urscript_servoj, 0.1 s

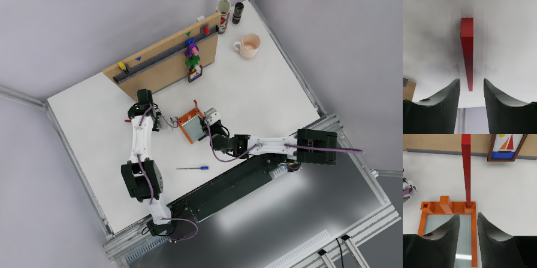R joints 57 95 40 31 48 18, 320 -42 104, 96 9 -26, 9 -100 0, 24. L joints -21 129 100 -58 -11 104, 446 212 19, 11 17 -98, -83 56 0, 33. Camera 166 55 958, 10 -6 -99, -49 -87 1
servoj([0.9866, 1.6529, 0.6936, 0.5390, 0.8400, 0.3195]) # right
rq_move(186) # right
servoj([-0.3588, 2.2583, 1.7507, -1.0143, -0.1921, 1.8135]) # left
rq_move(159) # left

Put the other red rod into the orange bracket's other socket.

servoj([0.9866, 1.6529, 0.6936, 0.5400, 0.8397, 0.3195]) # right
rq_move(187) # right
servoj([-0.3548, 2.2713, 1.7463, -0.9922, -0.1986, 1.8241]) # left
rq_move(162) # left
